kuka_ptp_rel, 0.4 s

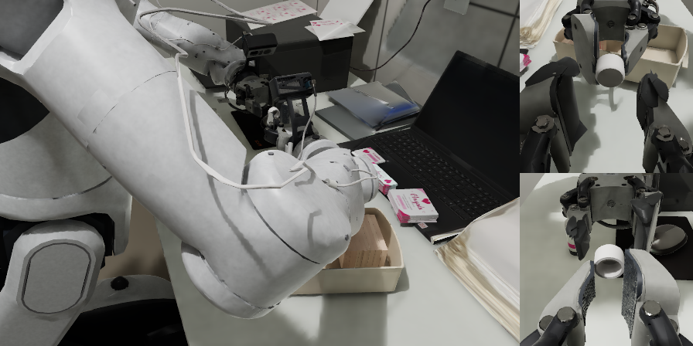R joints -39 -48 9 -84 -56 -39 -31, 353 24 169, 0 100 0, 100 0 0, 18. L joints 55 -48 -32 -77 76 -51 44, 354 59 170, 1 -100 1, -100 -1 1, 37. Camera 58 -647 551, 30 76 -58, 93 -36 0

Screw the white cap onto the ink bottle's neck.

R: GRIP(0.0)
L: PTP_REL {A1 -2.62, A2 0.24, A3 4.05, A4 -0.19, A5 -2.46, A6 1.93, A7 -0.71}
L: GRIP(36.5)
